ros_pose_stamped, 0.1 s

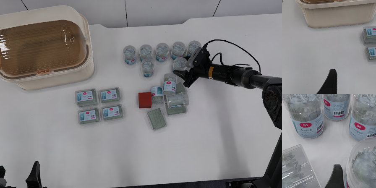R 479 -169 53, 51 64 -57, 78 -63 -1, 65. L 123 321 282, 82 5 -58, 5 -100 -3, 77. Camera 85 28 845, 34 -3 -94, -9 -100 0
right_pose: {position: {x: 0.4794, y: -0.1687, z: 0.0528}, orientation: {x: -0.799, y: -0.380, z: -0.419, w: 0.204}}
right_gripper: {position: 0.0649}
left_pose: {position: {x: 0.1233, y: 0.3205, z: 0.2816}, orientation: {x: -0.888, y: -0.014, z: -0.459, w: 0.023}}
left_gripper: {position: 0.0769}

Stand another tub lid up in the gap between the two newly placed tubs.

right_pose: {position: {x: 0.4724, y: -0.1743, z: 0.0831}, orientation: {x: -0.797, y: -0.381, z: -0.423, w: 0.203}}
right_gripper: {position: 0.0646}
left_pose: {position: {x: 0.1597, y: 0.3014, z: 0.2832}, orientation: {x: -0.905, y: 0.008, z: -0.424, w: -0.013}}
left_gripper: {position: 0.0766}
